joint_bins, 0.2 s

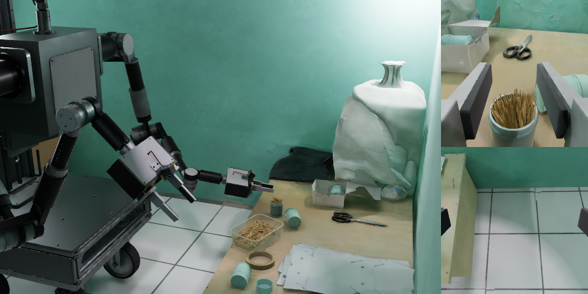R joints 137 -74 -84 -103 16 104 -2, 698 -421 394, 73 0 -68, -1 -100 -2, 82. L joints -94 -76 139 -81 75 61 -104, 705 345 109, 95 28 -18, 28 -96 1, 28. Torso joints 148. Base. Camera 1123 -1362 906, -32 88 -34, 94 34 0

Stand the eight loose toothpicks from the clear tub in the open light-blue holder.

128 128 128 128 128 128 128 252 138 132 131 97 123 139 149 87 128 128 128 128
